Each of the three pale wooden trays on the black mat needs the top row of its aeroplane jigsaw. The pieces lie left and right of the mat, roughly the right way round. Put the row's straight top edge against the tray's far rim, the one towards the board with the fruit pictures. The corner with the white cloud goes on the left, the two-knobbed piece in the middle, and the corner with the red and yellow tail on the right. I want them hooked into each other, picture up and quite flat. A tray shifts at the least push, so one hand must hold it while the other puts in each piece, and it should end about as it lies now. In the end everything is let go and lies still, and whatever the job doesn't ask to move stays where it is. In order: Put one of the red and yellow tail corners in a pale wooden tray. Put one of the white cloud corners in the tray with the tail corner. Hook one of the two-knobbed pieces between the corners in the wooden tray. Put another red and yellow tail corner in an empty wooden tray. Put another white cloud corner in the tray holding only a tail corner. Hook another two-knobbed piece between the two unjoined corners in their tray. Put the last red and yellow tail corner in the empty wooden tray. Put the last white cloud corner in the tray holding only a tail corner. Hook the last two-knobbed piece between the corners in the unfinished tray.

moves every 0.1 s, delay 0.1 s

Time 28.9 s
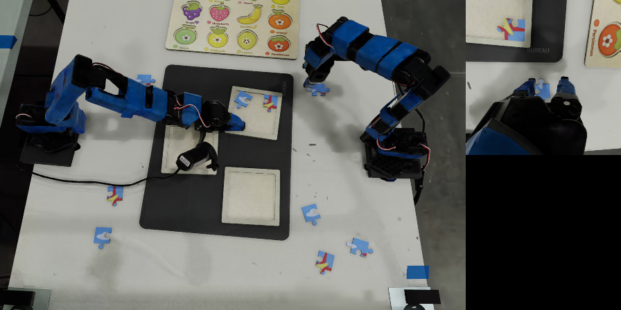C570 R546660353496600505495505400037 L513663330588548503452588499002

R515504499501498500500 L492515499500500507500
R514505497 L493514499500500506500
R514505497 L492515499500500506500
R511504498500498500500 L492515499500500507500
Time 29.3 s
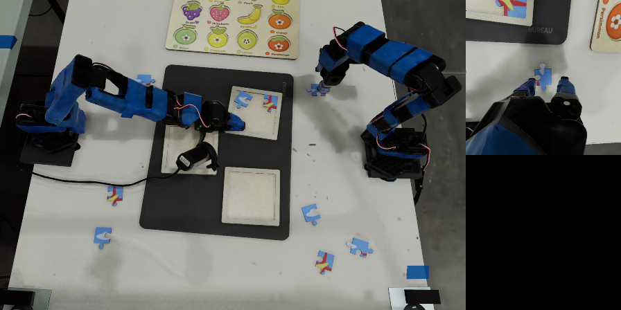C570 R553661352497600505497505400037 L513663330588548503452588499002

R508503499 L492514498500500507500
R504505500 L493514499500500506500
R502507500 L493514499500500506500
R502508500499500499500 L492515499500500507500
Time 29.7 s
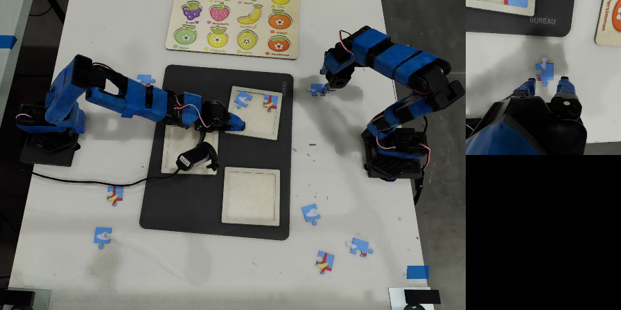C570 R555663352497600505497505400037 L513663330588548503452588499002

R502508500 L492514499500500506500
R502508500 L493514499500500506500
R502506499 L492515498500500507500
R502503500 L492515499500500507500
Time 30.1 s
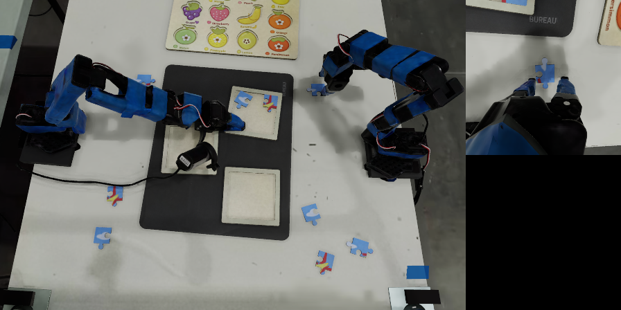C570 R555665352497600505497505400037 L513663330588548503452588499002

R501502501 L493514498500500506500
R501502500 L493514499500500506500
R502501500 L492514499500500506500
R502501500 L492515498500500507500
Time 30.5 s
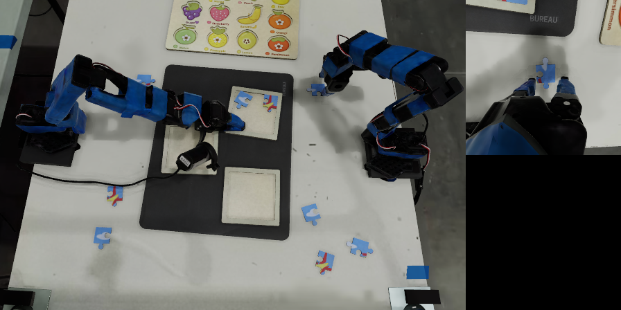C570 R555665351497600505497505400037 L513663330588548503452588499002

L492515499500500507500
L492515499500500506500
L492515499500500506500
L492515499500500507500
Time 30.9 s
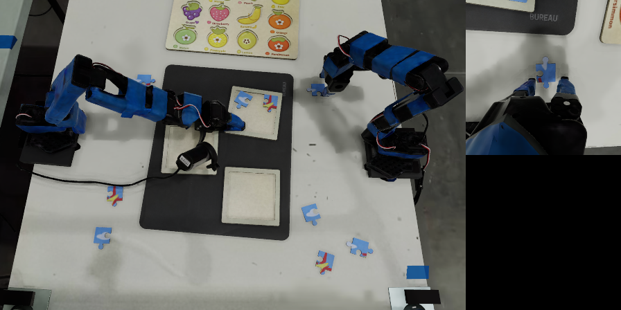C570 R555665351497600505497504400037 L513663330588548503452588499002

L492514499500500507500
R488492505500500500525 L492514499500500506500
R477485508500500501525 L492515499500500506500
R468486502501501502516 L492515499500500507500
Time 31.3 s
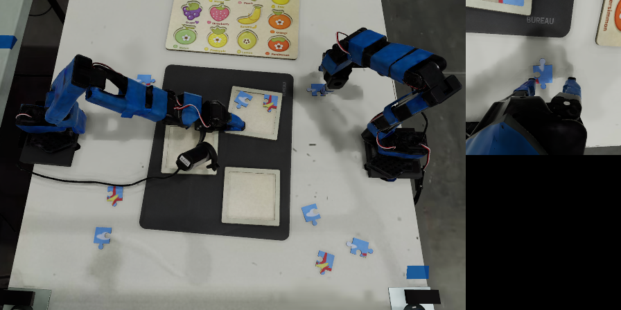C570 R552663354496600506496505400058 L513663330588548503452588499002

R463492493500502502500 L492514499500500507500
R467495491500501501500 L492514499500500506500
R467497490500501501500 L492515499500500507500
R464499489499502501500 L492515499500500507500
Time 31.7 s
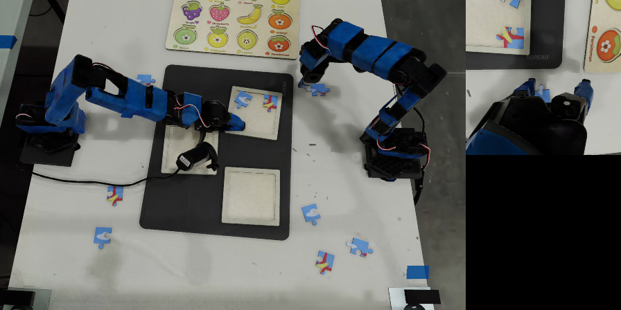C570 R541660353494600507491506401061 L513663330588548503452588499002

R465500488499501501500 L492515499500500506500
R466501485500501502500 L492514499500500506500
R467502483499501501500 L493514499500500506500
R471502483499500501500 L493515498500500507500
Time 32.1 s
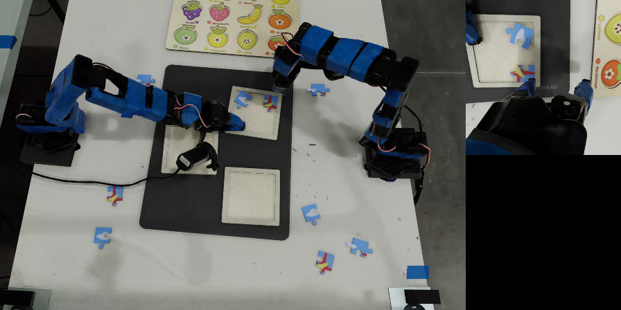C570 R527661350491599506486505401061 L513663330588548503452588499002

R481502487 L492515499500500507500
R485504487499500500500 L492514499500500506500
R486505486 L493514498500500506500
R487505486 L493514499500500506500
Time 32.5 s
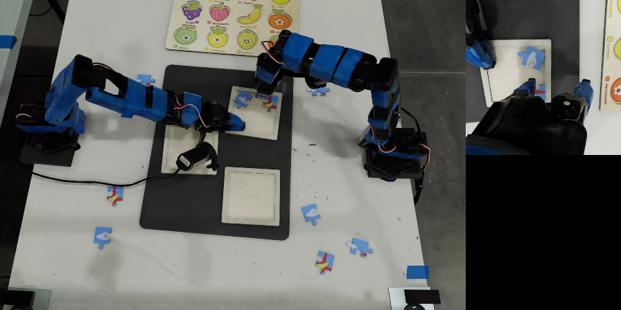C570 R519662347489599506484504401061 L513663330588548503452588499002

R489504488499499500500 L492515499500500507500
R491503489 L492514499500500506500
R494504491 L492515499500500506500
R497506493 L493514499500500506500
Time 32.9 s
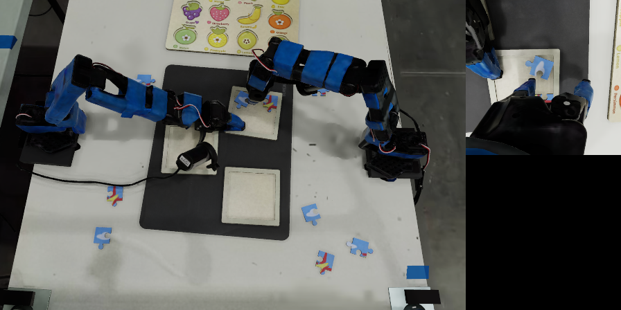C570 R516664345490599506483504401061 L513663330588548503452588499002

R497507493 L492515499500500507500
R498507493 L492515499500500507500
R499507493 L492515499500500507500
R498504493 L493514499500500506500
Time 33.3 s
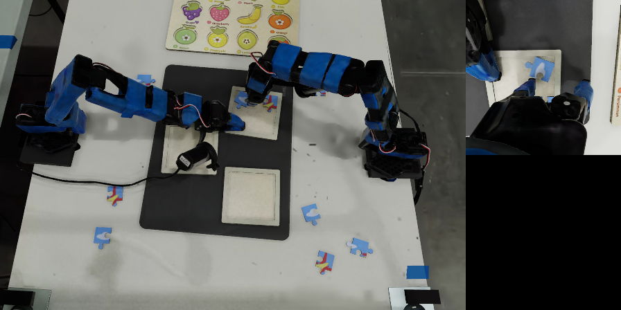C570 R516666345489599506483504401061 L513663330588548503452588499002

R497502493 L492515499500500506500
R498501493 L492515499500500507500
R497500493 L493514499500500506500
R497500493 L492515499500500506500
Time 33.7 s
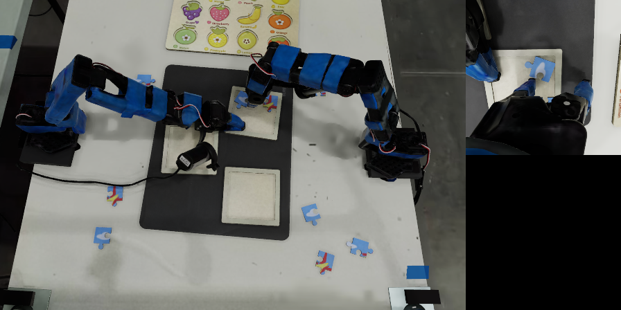C570 R516667345490599505483504401061 L513663330588548503452588499002

R497500493 L492515499500500507500
R499500496 L493514499500500506500
R500500497 L493514499500500506500
L492515498500500507500
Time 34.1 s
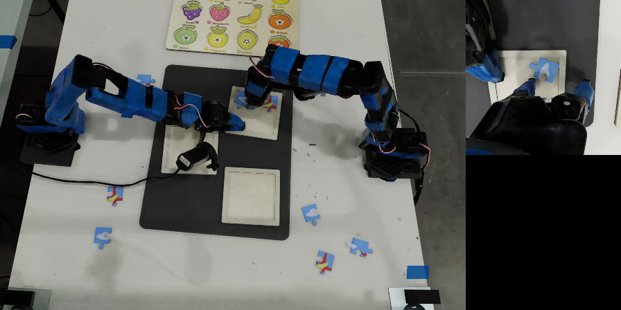C570 R516667344490599505484504401061 L513663330588548503452588499002

L492515499500500507500
L492515499500500506500
L492515499500500507500
R500506502500501500500 L493514499500500506500
R501511504 L492515499500500506500
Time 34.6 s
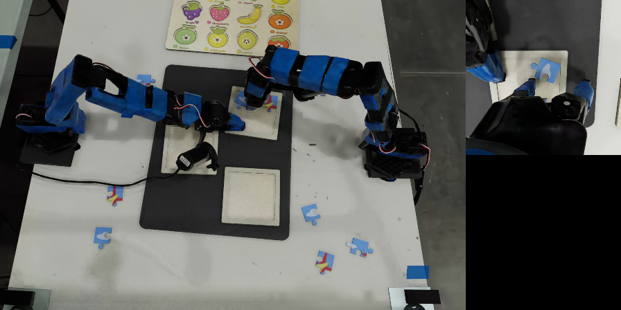C570 R515667344489599505484504401061 L513663330588548503452588499002

R502508504 L492514499500500507500
R502502505 L492514499500500507500
R498503508 L492514499500500506500
R494503511 L492515499500500506500
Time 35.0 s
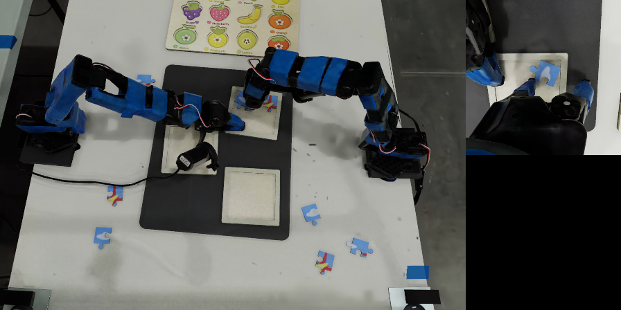C570 R514668344488599506484504401061 L513663330588548503452588499002

R495504510 L492515499500500507500
R495503511 L492515499500500507500
R500502511 L493514498500501506500
R501501512501502502500 L492514497500501506500
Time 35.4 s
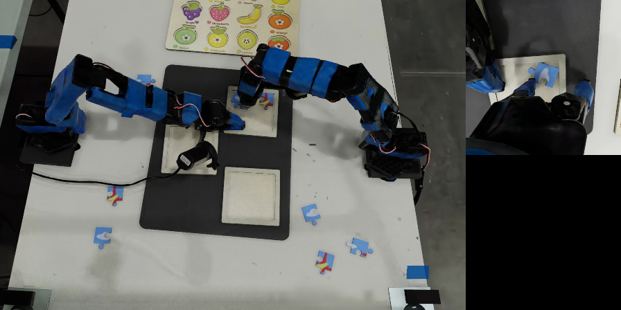C570 R512668345491599505485503401061 L513663330588548503452588499002

R501501511501502502500 L492514497500501506500
R501501510 L492514497500501507500
R501499505 L493514497500501506500
R501498500 L493514497500501506500
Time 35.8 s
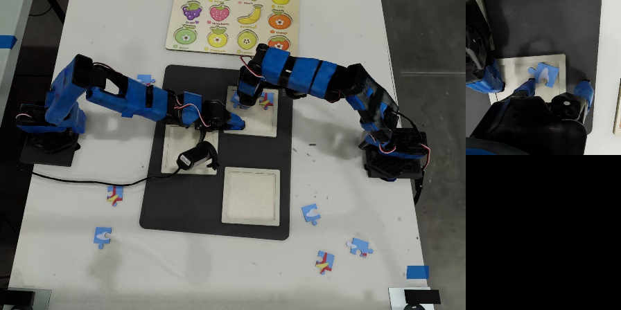C570 R512668345491599505485503401061 L513663330588548503452588499002

R500497499 L492514498500501506500
R500490500 L493513497500501506500
R500481502 L493514497500501506500
R500486502 L493514497500501506500
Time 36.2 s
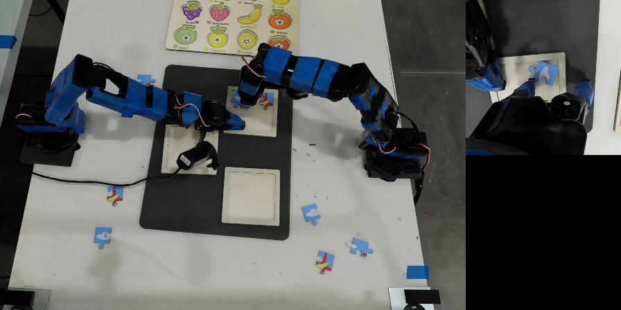C570 R513665345490599505484503401061 L513663330588548503452588499002

R500495502 L492514497500501506500
R500498502 L492514497500501506500
R500498503 L493514497500501506500
R501499502 L493514497500501506500
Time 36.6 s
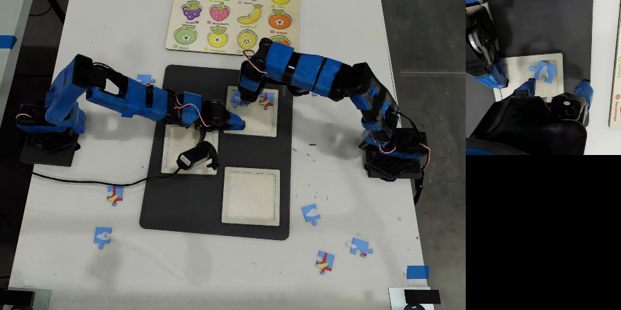C570 R512664345489599506484504401061 L513663330588548503452588499002

R501499502 L492514497500501506500
L492514497500501506500
L493514497500501506500
L492514497500501507500
L492514497500501506500
L492514497500501506500
L493513497500501506500
L493514497500501506500
R512495508500499499475 L492514497500501507500
R523489516501498499475 L492514497500501507500
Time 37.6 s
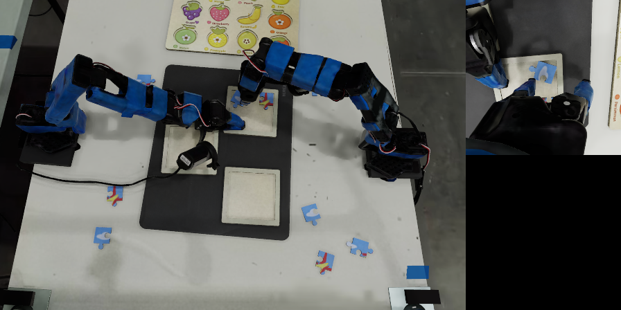C570 R514663344491599505485503401053 L513663330588548503452588499002

R530490519502498500484 L492514497500501506500
R532495517501498499500 L493514497500501506500
R532497514501498498500 L493514497500501506500
R533497512501498500500 L493513497500501506500
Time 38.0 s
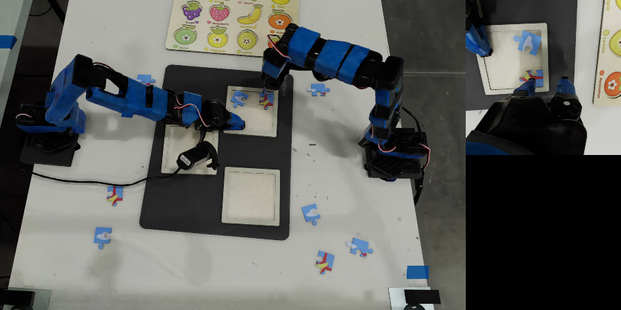C570 R527660351493600505489505401037 L513663330588548503452588499002

R535499509501497499500 L492514497500501506500
R534500508501498499500 L493514498500501506500
R534501506501498499500 L493514497500501506500
R534502504501497499500 L492514497500501506500
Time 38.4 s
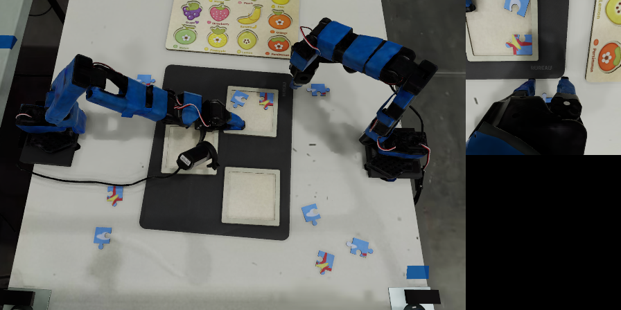C570 R539660353495600506493505400037 L513663330588548503452588499002

R531502504501498499500 L493513497500501506500
R520501503 L492514497500501507500
R515503500501499500500 L492514497500501506500
R515505498 L493514497500501506500
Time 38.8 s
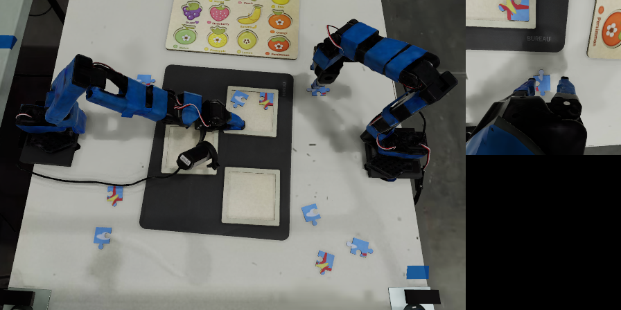C570 R550660353496600505496505400037 L513663330588548503452588499002

R514505498500499500500 L493514497500501506500
R511503499 L492514497500501506500
R508502500 L493513497500501506500
R504504501 L493514497500501506500
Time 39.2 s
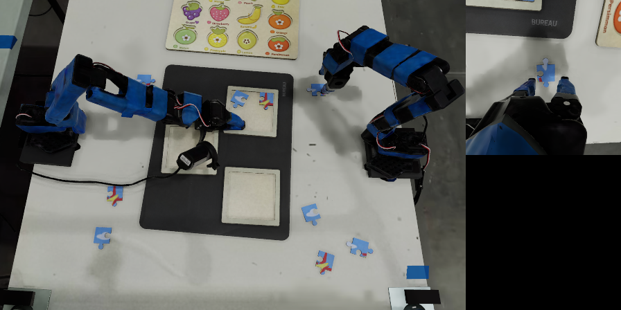C570 R555662351497600505498504400037 L513663330588548503452588499002

R502506502500500500500 L492514497500501506500
R502507502 L492514497500501506500
R502508501 L493514497500501506500
R502508500 L493514497500501506500
